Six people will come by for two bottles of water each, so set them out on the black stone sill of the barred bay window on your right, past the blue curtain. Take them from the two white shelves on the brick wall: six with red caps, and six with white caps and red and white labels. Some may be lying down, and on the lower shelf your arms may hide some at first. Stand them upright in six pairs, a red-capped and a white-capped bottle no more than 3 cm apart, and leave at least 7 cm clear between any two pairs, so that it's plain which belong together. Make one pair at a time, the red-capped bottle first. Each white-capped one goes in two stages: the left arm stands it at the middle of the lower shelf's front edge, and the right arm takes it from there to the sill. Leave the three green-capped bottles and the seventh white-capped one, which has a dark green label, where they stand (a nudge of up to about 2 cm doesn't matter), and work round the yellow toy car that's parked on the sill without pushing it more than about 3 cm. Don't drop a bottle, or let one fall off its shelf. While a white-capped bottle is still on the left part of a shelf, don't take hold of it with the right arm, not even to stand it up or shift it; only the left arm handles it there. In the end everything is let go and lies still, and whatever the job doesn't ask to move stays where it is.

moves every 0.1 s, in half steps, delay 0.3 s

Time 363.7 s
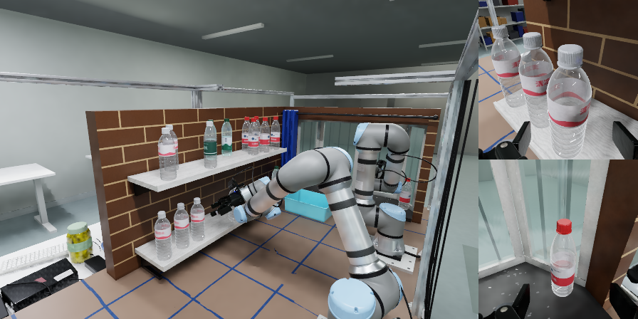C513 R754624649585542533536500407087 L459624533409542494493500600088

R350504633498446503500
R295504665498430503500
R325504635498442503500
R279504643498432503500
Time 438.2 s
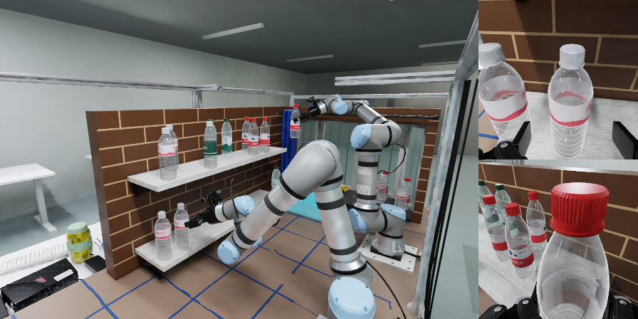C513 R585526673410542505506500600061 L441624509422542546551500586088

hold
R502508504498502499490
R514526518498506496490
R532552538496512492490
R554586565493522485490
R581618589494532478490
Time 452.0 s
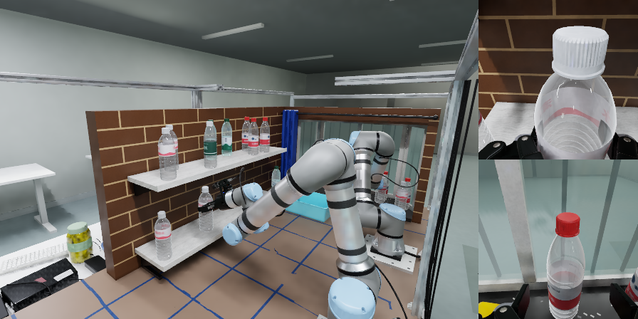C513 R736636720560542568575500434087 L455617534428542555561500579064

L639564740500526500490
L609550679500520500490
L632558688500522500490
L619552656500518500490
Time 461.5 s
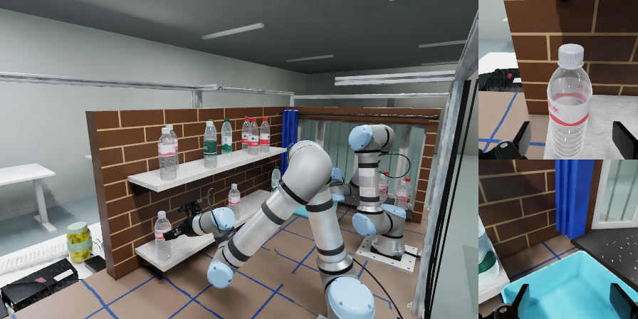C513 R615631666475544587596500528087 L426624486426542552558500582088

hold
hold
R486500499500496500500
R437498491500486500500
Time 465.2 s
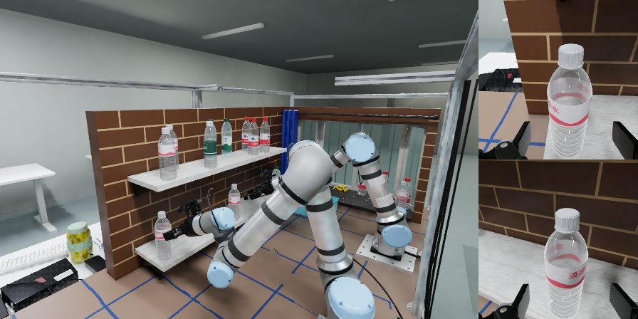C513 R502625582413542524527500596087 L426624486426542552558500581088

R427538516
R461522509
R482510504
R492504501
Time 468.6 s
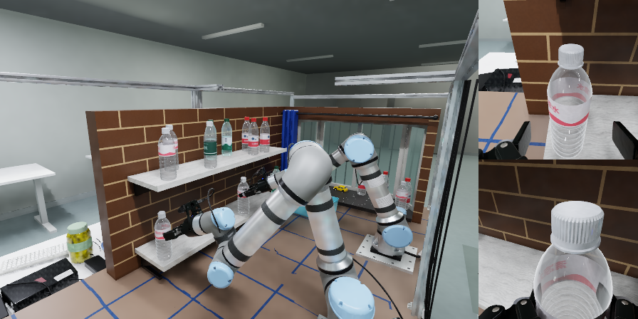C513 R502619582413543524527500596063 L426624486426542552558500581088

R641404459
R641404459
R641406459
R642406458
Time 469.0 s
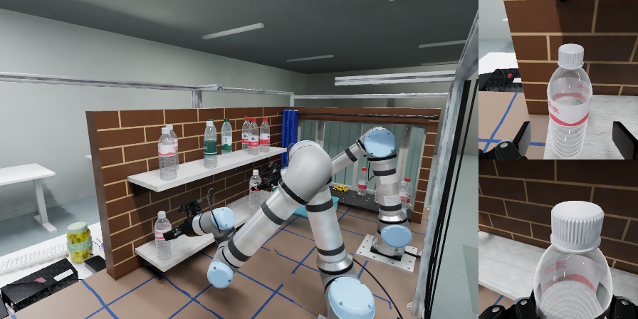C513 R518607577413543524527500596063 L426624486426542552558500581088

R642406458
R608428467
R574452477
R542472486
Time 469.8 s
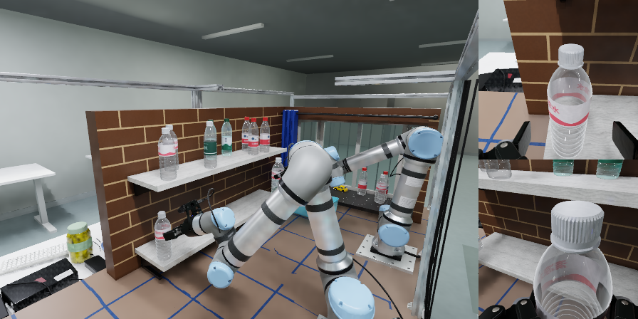C513 R543591570413543524527500596063 L426624486426542552558500581088

hold
hold
hold
hold
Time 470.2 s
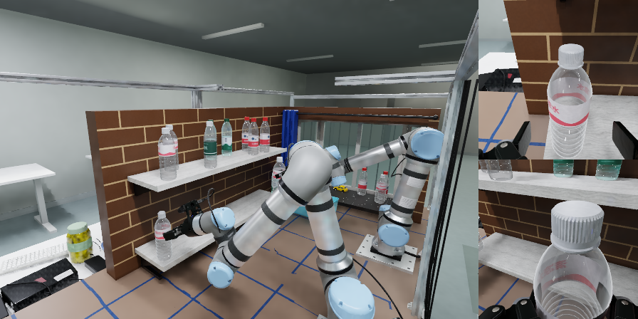C513 R544590569413542524527500596063 L426624486426542552558500581088

hold
R497504515500504500490
R497510555498512499490
R503520618498526499490
R513532695498544499490
R536546776498562499490
R535538736498552499490
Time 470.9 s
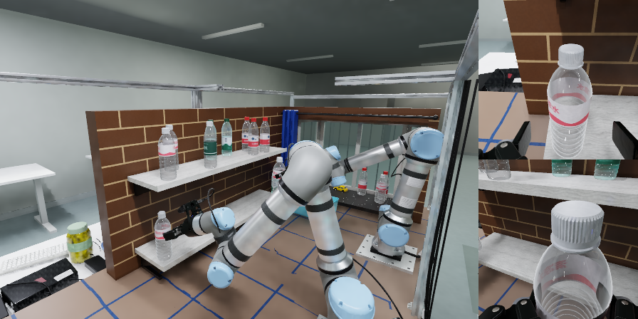C513 R544591573414543526529500596063 L426624486426542552558500581088

R565550790498564499490
R557538717498548499490
R598552782498564499490
R582540716498550499490
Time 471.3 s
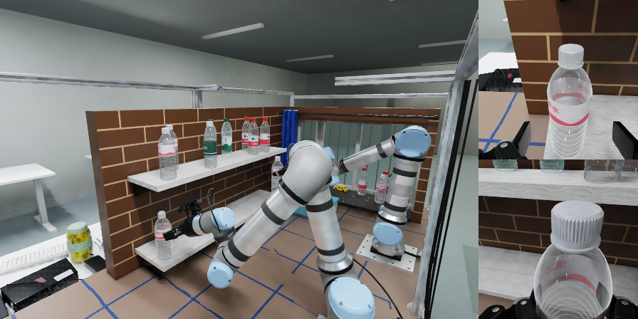C513 R547596602422544544550500587063 L426624486426542552558500581088

R638558789498568499490
R615546723498554499490
R682564789498572499490
R650550721500556500490
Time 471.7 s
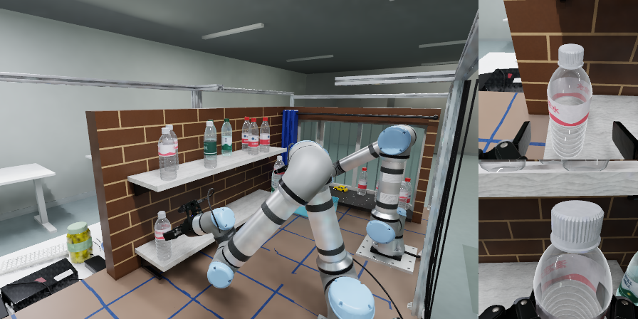C513 R556601628433544559566500575063 L426624486426542552558500582088

R617536665500542500490
R683554711500558500490
R648542663500546500490
R747566728500570500490
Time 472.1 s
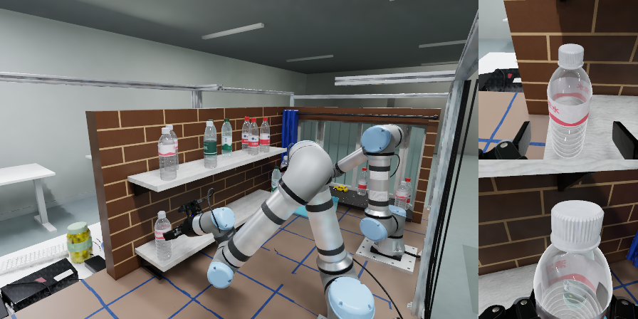C513 R575608662453545576585500553063 L426624486426542552558500582088

R704554679500556500490
R660540634500544500490
R737558661500560500490
R688546623500546500490
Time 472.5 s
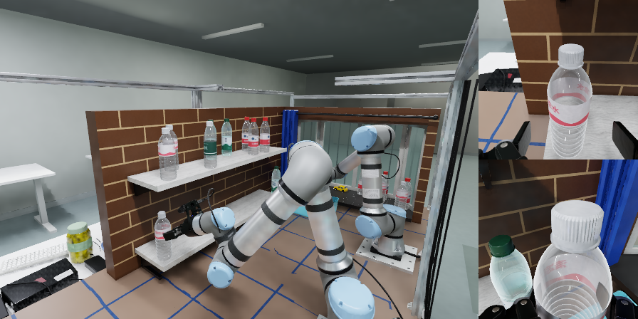C513 R597614685471545584595500532063 L426624486426542552558500582088

R795570659502570501490
R739556620502556501490
R684542587503542500490
R756558593503556500490
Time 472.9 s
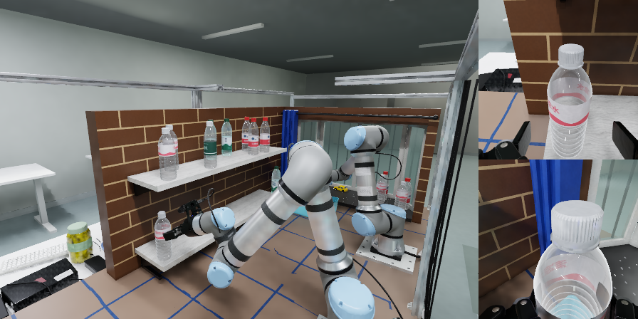C513 R621621702490545589599500512063 L426624486426542552558500582088

R701546568501544498490
R800566578501562498490
R739554556500550500490
R807568548503564500490
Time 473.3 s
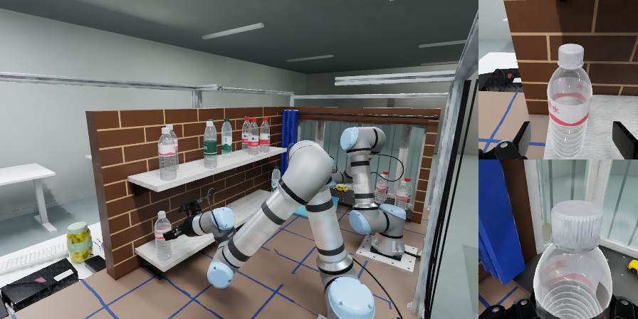C513 R649627714510544589599500489063 L426624486426542552558500582088

R735552531502548501490
R785564517503558500490
R716548507503544500490
R748556493503550500490
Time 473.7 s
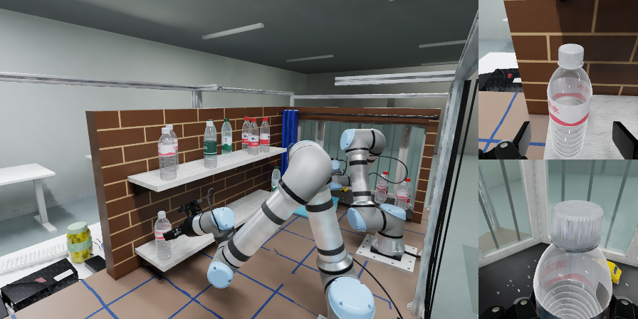C513 R682635722530544585594500466063 L426624486426542552558500582088

R750558480503552500490
R699546479501540498490
R683542473501538498490
R638532477501528498490
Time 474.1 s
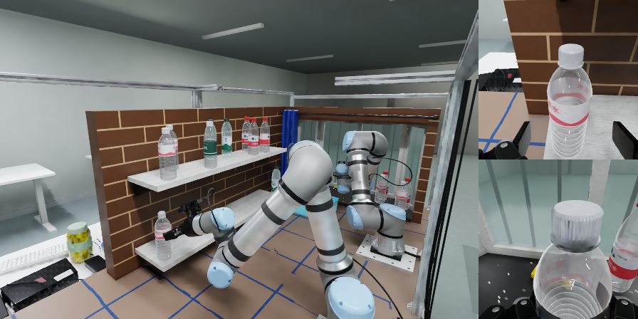C513 R711641722547543577585500448063 L426624486426542552558500582088

R596522484500520500490
R560512489500512500490
R532506494500506500490
R517502497
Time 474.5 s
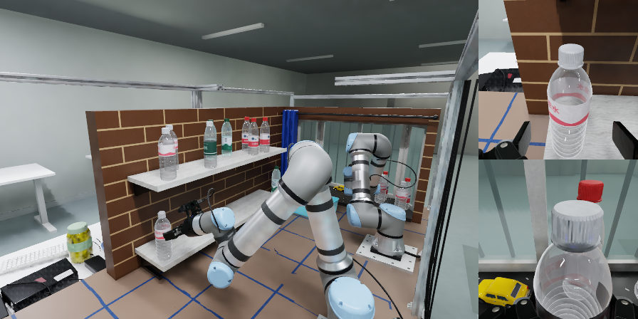C513 R731646719558543570577500436063 L426624486426542552558500582088

R508502499
R504500501
hold
hold
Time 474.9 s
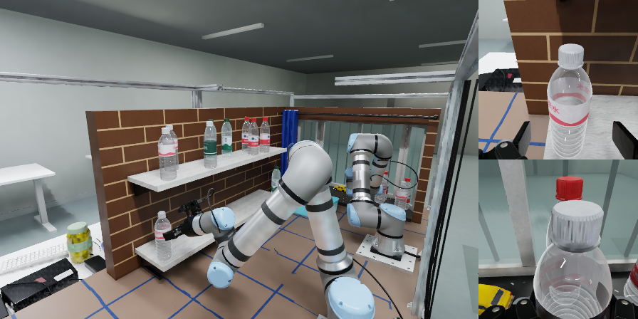C513 R735647719560543568575500434063 L426624486426542552558500582088

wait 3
R502506501
R502512504
R504514505
R504514505
R502510504
R503506502
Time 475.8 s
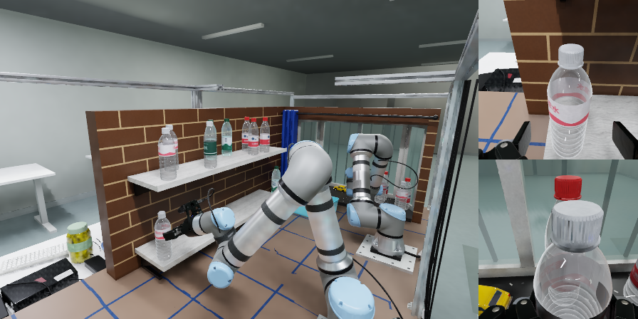C513 R736648719560543568575500434063 L426624486426542552558500582088

R502504501500500500524
R500504500500500500524
R500504500500500500524
R498504499500500500524
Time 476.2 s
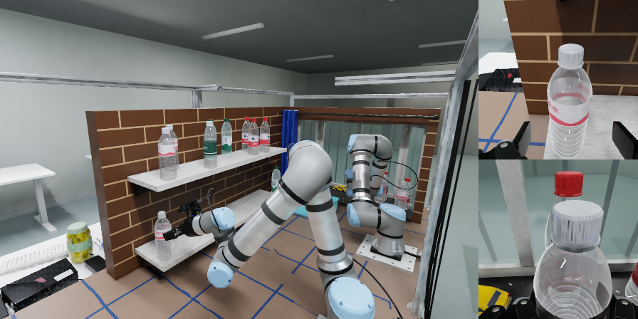C513 R736648719560542568575500434063 L426624486426542552558500582088

R474478471499500502524
R448450442500500500511
R424424415
R407408397
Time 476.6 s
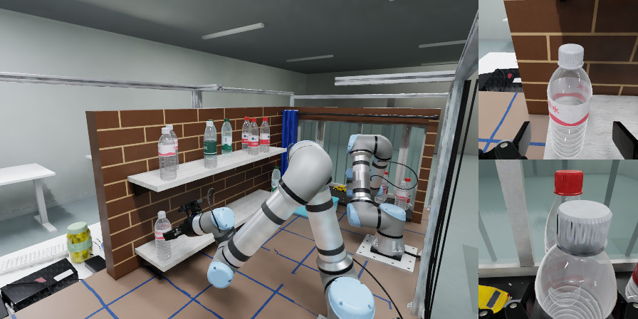C513 R736649719560542568575500434088 L426624486426542552558500582088

R425426416
R448446439
R469468465
R484482481
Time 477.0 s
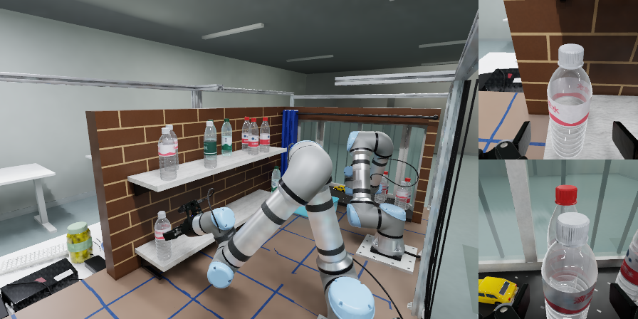C513 R727640710560542568575500434087 L426624486426542552558500582088

R491490491
R494494495
R497496498
hold
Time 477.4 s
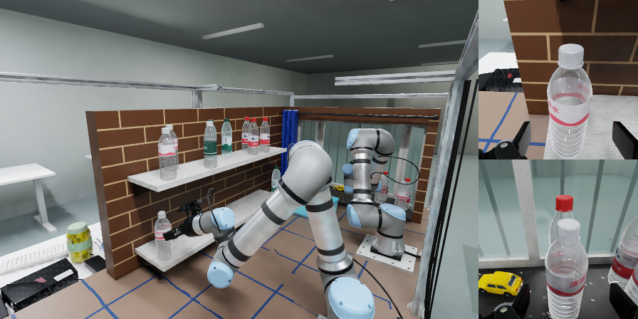C513 R724637705560542568575500434087 L426624486426542552558500582088

hold
hold
hold
hold
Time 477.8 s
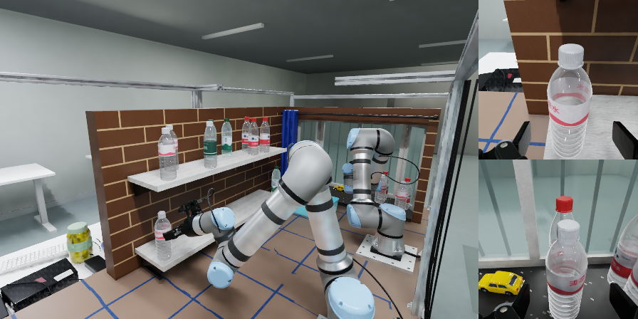C513 R723636705560542568575500434087 L426624486426542552558500582088

R480490503499496502500
R428458504499482502500
R348410501498460503500
R260360483496436502500
R288378479496444502500
R234352447496428502500
R299390450497446500500
R252370413497432500500
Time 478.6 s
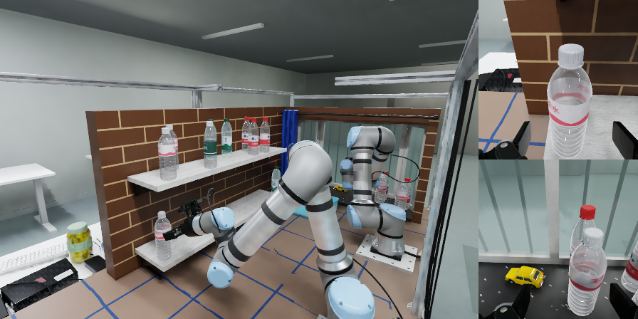C513 R704624705547544577585500448087 L426624486426542552558500582088

R312402425500448500500
R273386386500436500500
R330416408500452500500
R306408376500442500500
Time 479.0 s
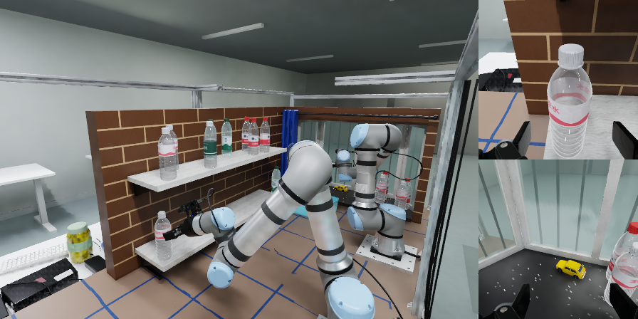C513 R680611699528545585595500468087 L426624486426542552558500582088

R314412361500442500500
R338424372500448500500
R383446402500462500500
R430468436500476500500
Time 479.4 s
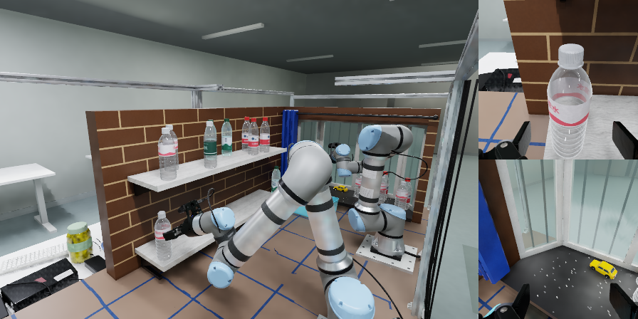C513 R654598685505545589600500494087 L426624486426542552558500582088

R463484466500488500500
R483494483
R491498491
R496500495
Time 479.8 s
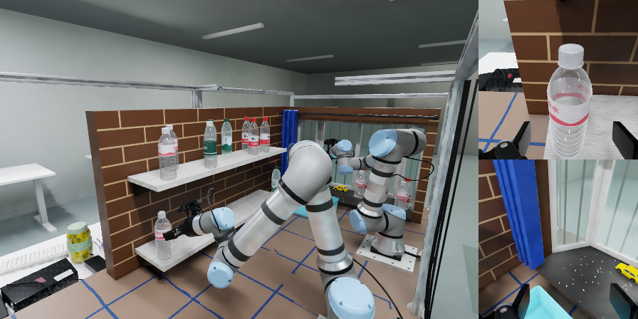C513 R640592674491545589600500509087 L426624486426542552558500582088

hold
hold
hold
R486492502500496500500
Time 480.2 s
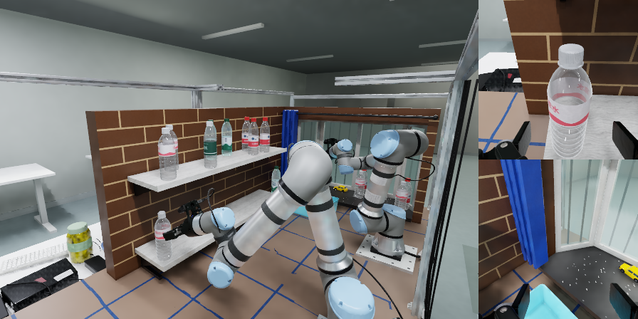C513 R639591673490545589599500510087 L426624486426542552558500582088

R445470507500486500500
R382436508500470500500
R308394501500454500500
R238356482502436501500
R279378480502446501500
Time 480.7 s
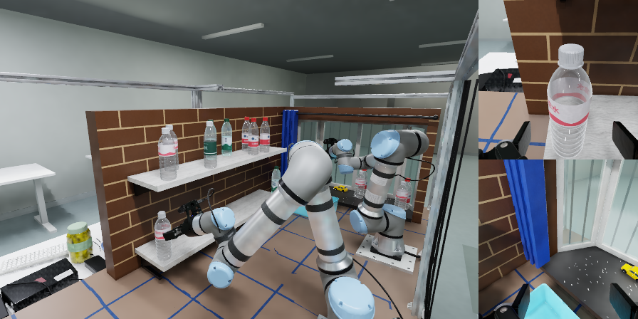C513 R637590673488545589599500513087 L426624486426542552558500582088

R242356450502438501500
R309392457502454501500
R271366424502444501500
R326398437502456501500
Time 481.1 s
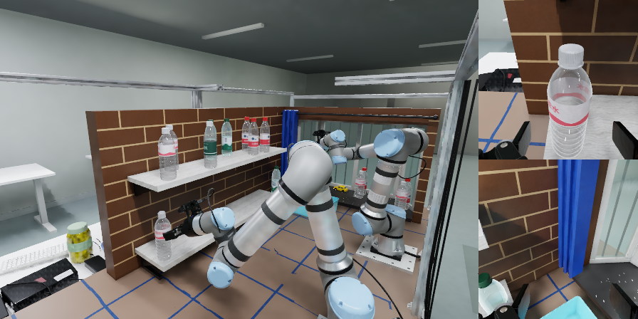C513 R608574672467544583593501537087 L426624486426542552558500582088

R289372403502446501500
R340402420503458500500
R314382389503450500500
R309374365502446501500
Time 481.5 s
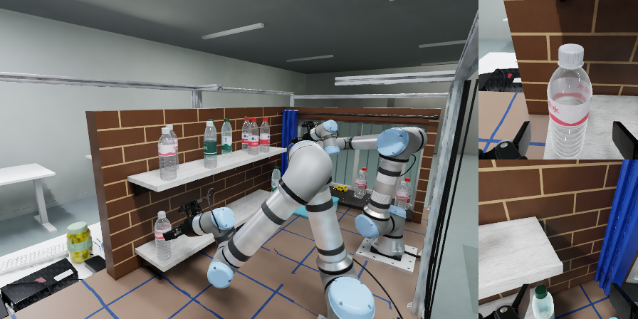C513 R583560664450544575583501555087 L426624486426542552558500582088

R347398388502458501500
R359402385502460501500
R394424405502468501500
R428448432502478501500
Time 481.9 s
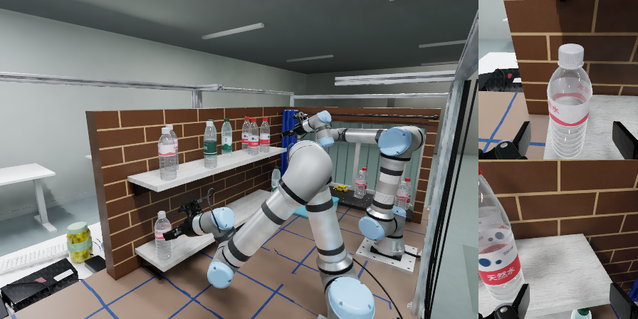C513 R561546650435543563570500571087 L426624486426542552558500582088

R455468457500486500500
R477482478500492500500
R487492491
R494496498
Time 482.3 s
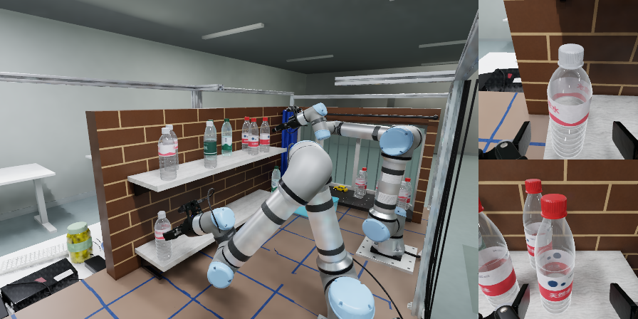C513 R549538640428542555561500579087 L426624486426542552558500582088

R497498500
hold
hold
hold
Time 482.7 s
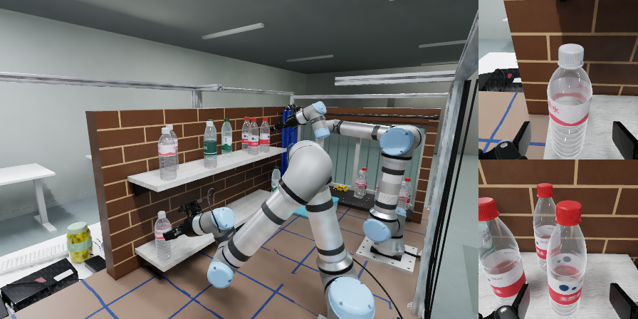C513 R548537638427543554559500581087 L426624486426542552558500582088

hold
R469516525
R412550569
R381568589
R395562576
R424546553
R456528530
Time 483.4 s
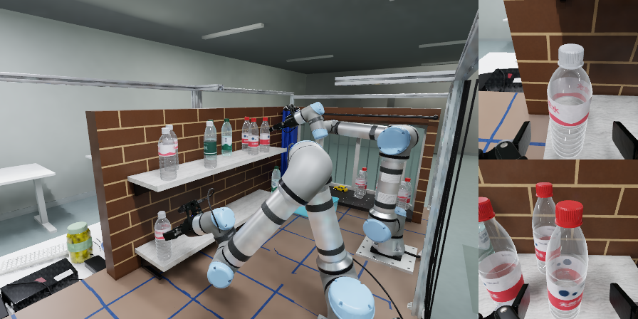C513 R542540643427543554559500581087 L426624486426542552558500582088

R478514513
R490506507
R496502502
hold
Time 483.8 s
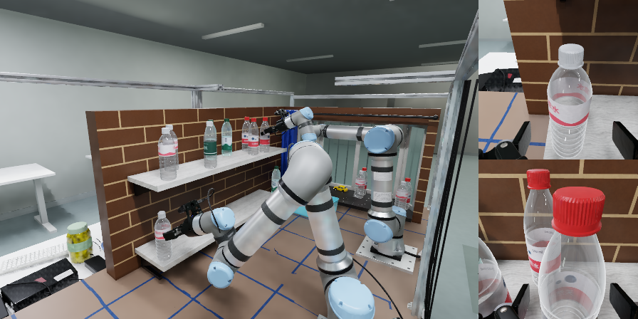C513 R533546650427543554559500581087 L426624486426542552558500582088

R504498498
R504496498
R504496498
R504496498
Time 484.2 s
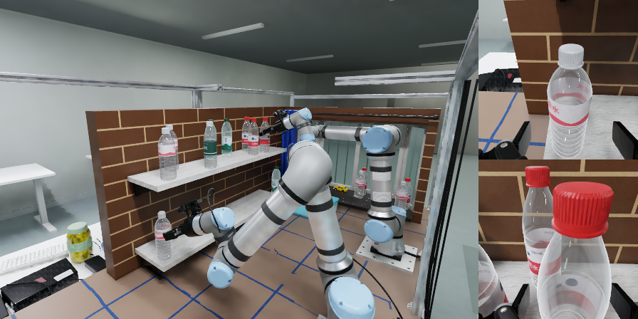C513 R532546650427543554559500581087 L426624486426542552558500582088

R504498498
hold
hold
hold
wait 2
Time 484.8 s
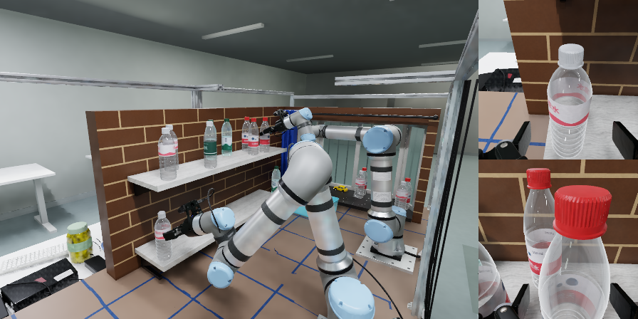C513 R533546650427543554559500581087 L426624486426542552558500582088

R499502502500500500460
R497502500500500500460
R497502500500500500460
hold
R497502500500500500460
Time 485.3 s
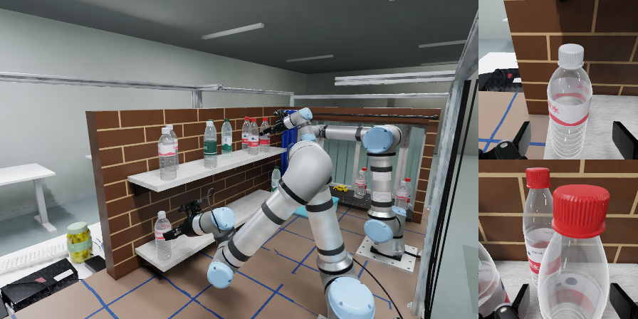C513 R533546650427543554559500581087 L426624486426542552558500582088

R500500500500500500460
R504482495500500500460
R509464491500500500460
R534444473500500500460
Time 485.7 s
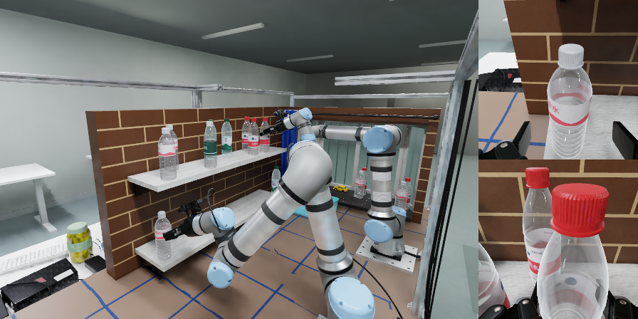C513 R533546650427542554559500580061 L426624486426542552558500582088

R561424453
R583410437
R600408427
R607410422
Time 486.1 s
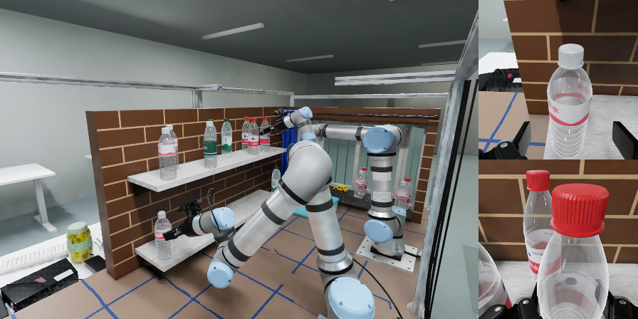C513 R534542648427543553559500581061 L426624486426542552558500582088

R611408420
R585430438
R559450456
R534470473
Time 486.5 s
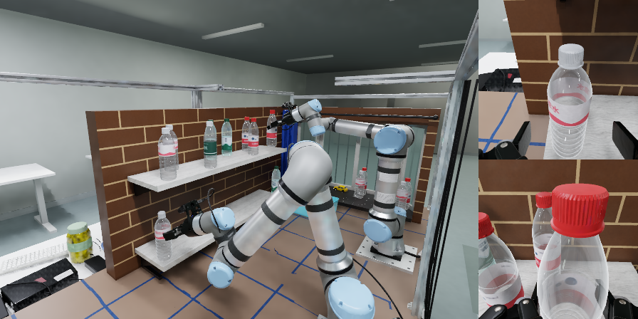C513 R546532640427543554559500581061 L426624486426542552558500582088

R518484486
R510490493
R508494496
R504494498
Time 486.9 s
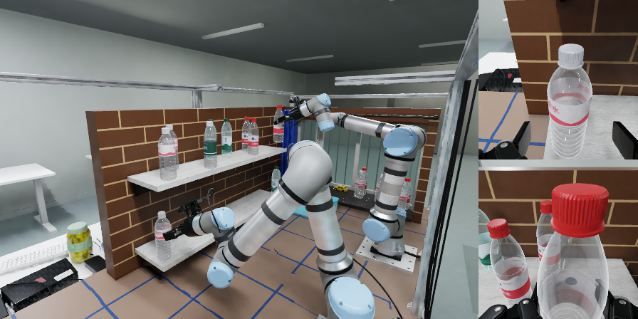C513 R553526635427543554559500581061 L426624486426542552558500582088

R503496500
hold
hold
hold
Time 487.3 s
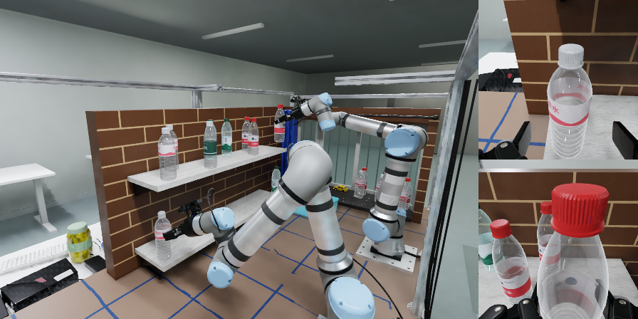C513 R554526634427543554559500581061 L426624486426542552558500582088

hold
R519516524500506500490
R575556584500522500490
R652608651498544499490
R644600638498540499490
R700630664498554499490
R656600619498540499490
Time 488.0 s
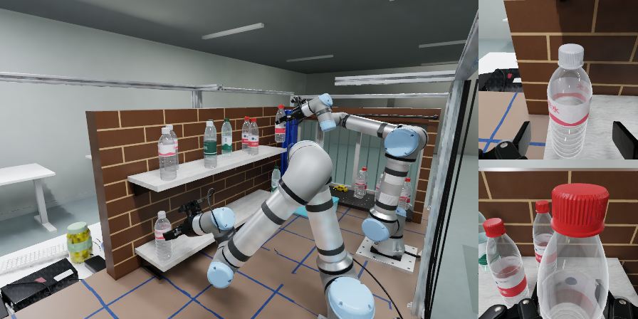C513 R558529640430543557563500578061 L426624486426542552558500582088

R683614622498546499490
R666600599500540500490
R628576572500532500490
R586550545500520500490
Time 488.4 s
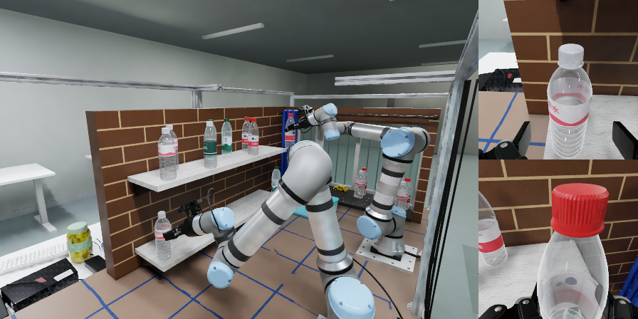C513 R579543658443543569577500564061 L426624486426542552558500582088

R548528523500512500490
R525514511
R511508505
R506504502
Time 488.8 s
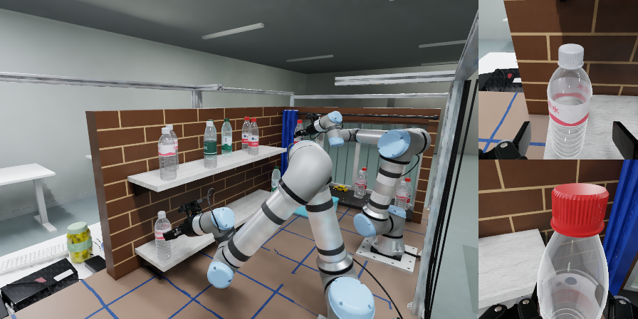C513 R594552666452543576584500554061 L426624486426542552558500582088

hold
hold
hold
hold
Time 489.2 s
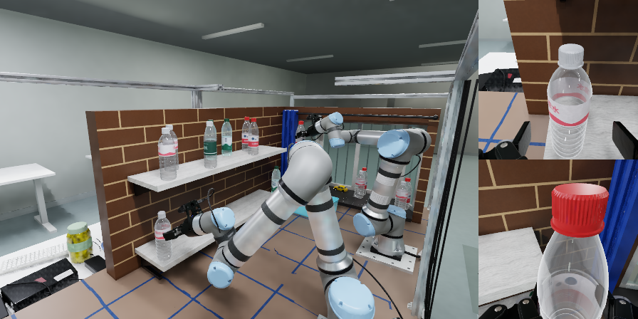C513 R595553667453544577585500553061 L426624486426542552558500582088

hold
R500502510
R508510543500506500490
R522522595500514500490
R543542658500524500490
R569566717498536499490
R560558685498530499490
R586582721498536499490
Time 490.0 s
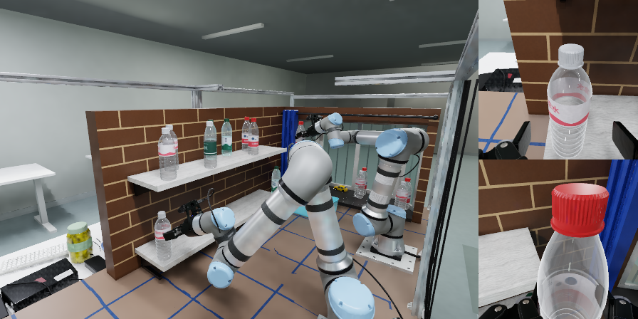C513 R596554672455544578586500551061 L426624486426542552558500582088

R614610754500544500490
R600594709500536500490
R632626743500544500490
R602598679500532500490
